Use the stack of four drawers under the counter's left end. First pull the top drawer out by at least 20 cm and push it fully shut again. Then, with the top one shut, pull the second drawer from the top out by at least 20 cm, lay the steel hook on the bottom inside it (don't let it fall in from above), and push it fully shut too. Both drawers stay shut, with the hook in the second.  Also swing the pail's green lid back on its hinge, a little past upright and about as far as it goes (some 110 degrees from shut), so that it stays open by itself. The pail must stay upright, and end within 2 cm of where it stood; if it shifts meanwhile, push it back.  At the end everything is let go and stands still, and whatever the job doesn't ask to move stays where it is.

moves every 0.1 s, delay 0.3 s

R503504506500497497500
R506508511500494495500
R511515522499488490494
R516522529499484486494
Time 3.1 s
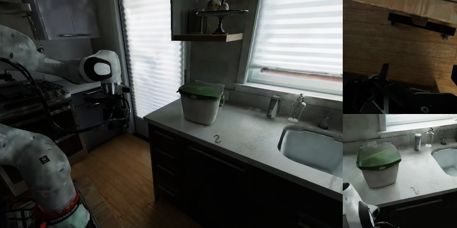C527 R433602409503596473418518554089e367510328

R519527536498481483490
R520529539498480482495
R520530541498480482491
R520530542498480482495
R521530542499480482492
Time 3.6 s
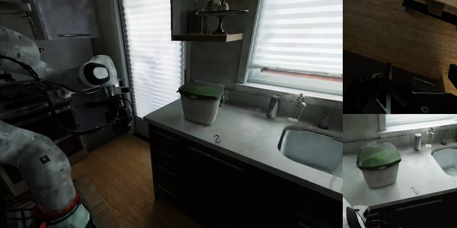C527 R437607417521594474413530540080e369508332

R521530542499480482495
R521530542499481483491
R520530542499481483495
R520531543500481484492
R519531545500480484500
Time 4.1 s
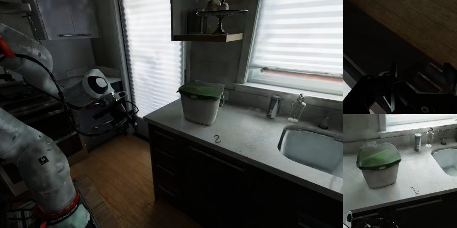C527 R445617431550584482416553515068e374506344

R518531547500480485491
R518531550500481486495
R517532552501481486491
R519531552501482486495
R519532552501482486490
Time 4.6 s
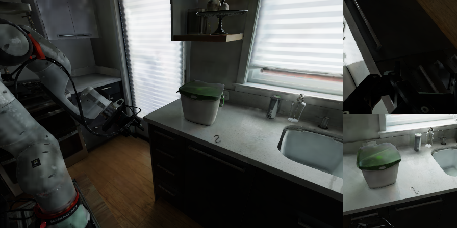C527 R452626444573568497432573491056e383505359

R519533552501482485495
R518533550501482485491
R516533549500483486500
R513529542500486488493
R512524536501489490500
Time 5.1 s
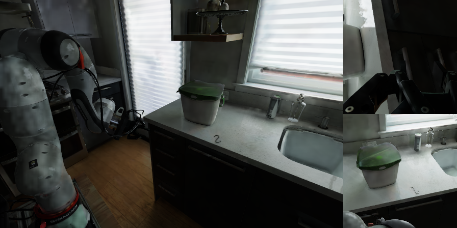C527 R460635460585550518455585474044e404508375

R508516525501493494500
R506508516502497496500
R504502511502499498500
R503498508502499498500
R503497507
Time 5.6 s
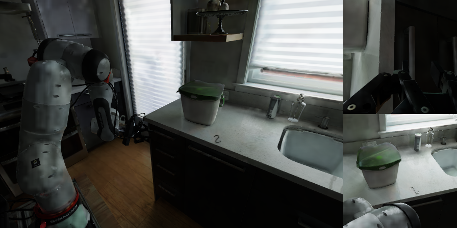C527 R463644471586540531471589466037e420517386

R503497505
R503498504
R502499503
hold
hold
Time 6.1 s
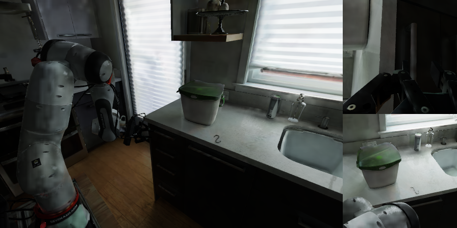C527 R464644473586538533473590466037e421518388

hold
hold
hold
hold
hold
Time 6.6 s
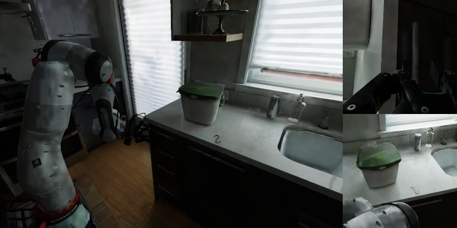C527 R464644473587537533473591467037e421519388

R508506506
R515512513
R526521522
R534529528
R537530527
R538530525
R530523519
R523517516
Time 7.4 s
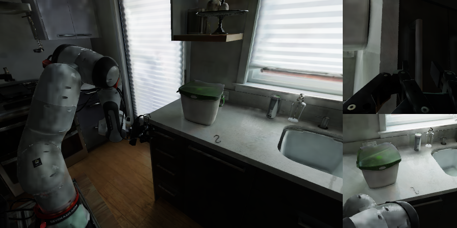C527 R472648479587536534474591469037e426524391

R516511513
R512507511
R507504508497499501500
R503502506497499501500
R500501504497499501500
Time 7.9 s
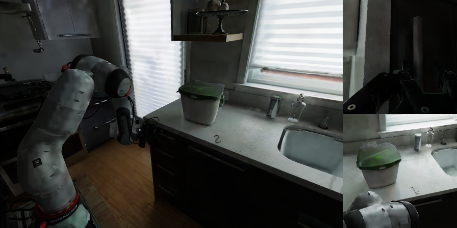C527 R483656484587536533474592470037e434532396

R499500503497498501500
R499500503497498501463
R499500503497498501463
R499500503498499501466
R499500502498499501475
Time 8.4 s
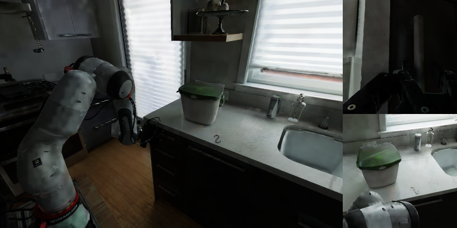C527 R484656485588536532474592470036e435534397

R499500500499500501485
R499500500499500501486
R499500500499500501486
hold
hold
